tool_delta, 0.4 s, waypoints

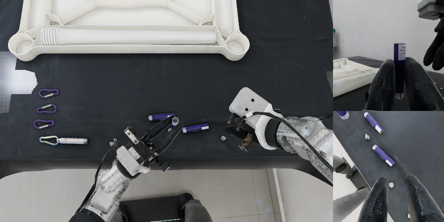R 151 603 138, -48 82 31, 56 1 83, 18. L 27 586 131, 70 -36 62, 66 -1 -75, 11. Camera 719, 3 96 26, 100 -3 0

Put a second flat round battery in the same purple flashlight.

R411555538483501524501 L500500500500500500489
